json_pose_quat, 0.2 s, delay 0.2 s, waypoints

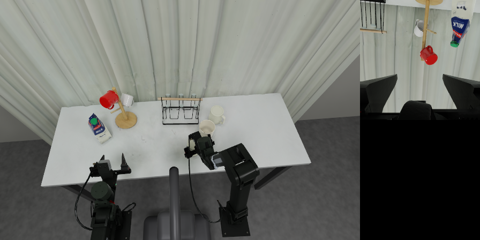R 374 -115 78, 66 27 -70, -37 93 0, 82. L 246 268 256, 100 3 -8, -3 100 -9, 84. Camera -100 -9 1111, 53 -3 -85, -4 -100 1
{"right": {"position": [0.374, -0.115, 0.078], "rotation": [0.380, -0.175, 0.905, 0.076], "gripper": 0.082}, "left": {"position": [0.246, 0.268, 0.256], "rotation": [0.678, -0.043, 0.733, -0.021], "gripper": 0.084}}

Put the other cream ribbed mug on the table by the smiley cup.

{"right": {"position": [0.372, -0.114, 0.067], "rotation": [0.379, -0.180, 0.904, 0.076], "gripper": 0.042}}
